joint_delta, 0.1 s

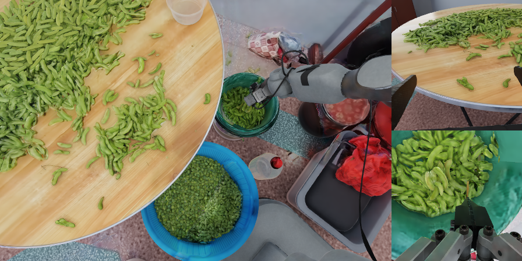R joints 3 39 -98 58 30 -5 -17, 473 -485 432, 28 -6 -96, 95 -14 28, 1. L joints 99 -64 -72 -133 -39 32 25, 418 351 906, 93 -21 -29, -22 -98 0, 100. Camera 356 -15 1517, 16 -16 -97, -70 -71 1

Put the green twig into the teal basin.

R395578515384533496570499 L500500500500500500500501
